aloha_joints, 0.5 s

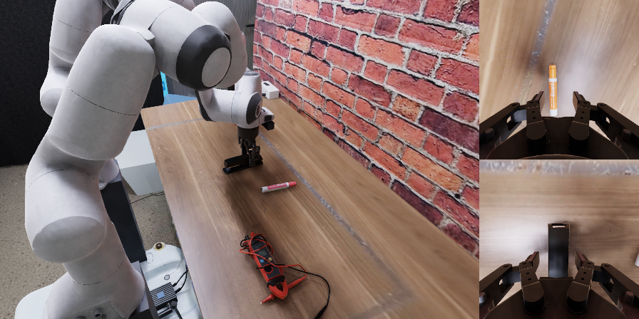R joints 5 35 26 -114 -27 145 4, 521 64 35, 3 1 -100, 0 -100 -1, 57. L joints -6 26 15 -115 -13 140 45, 598 341 85, 0 -2 -100, -95 -30 0, 47. Camera 120 -705 688, 34 72 -61, 90 -43 0
[-0.103, 0.453, 0.270, -2.011, -0.222, 2.441, 0.788, 0.55, 0.084, 0.604, 0.460, -1.998, -0.464, 2.527, 0.069, 0.68]

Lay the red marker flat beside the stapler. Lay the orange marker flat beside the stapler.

[-0.097, 0.489, 0.268, -1.983, -0.200, 2.444, 0.814, 0.55, 0.085, 0.652, 0.453, -1.960, -0.477, 2.515, 0.064, 0.68]
